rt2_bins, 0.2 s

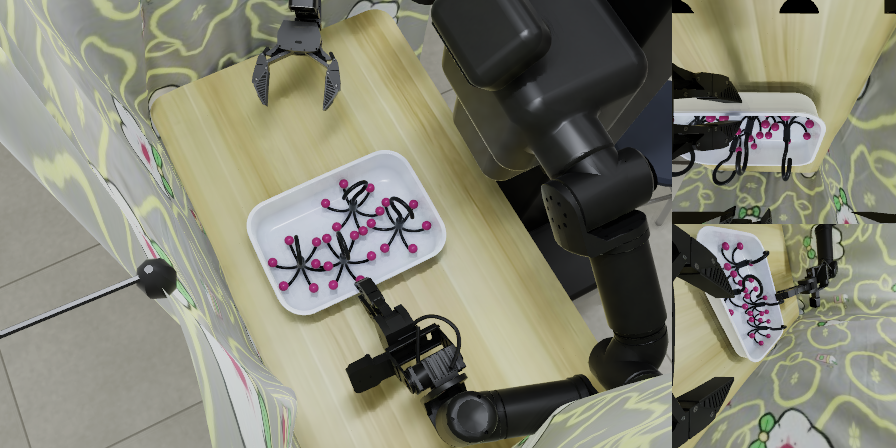R 294 -208 178, 48 77 -42, 85 -53 0, 108. L 315 134 76, 0 -77 -64, 0 -64 77, 27. Camera 514 413 1316, -16 -32 -93, -90 45 0

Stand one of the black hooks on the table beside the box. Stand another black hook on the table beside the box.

0 126 131 127 131 127 130 0 128 133 134 129 126 130 189
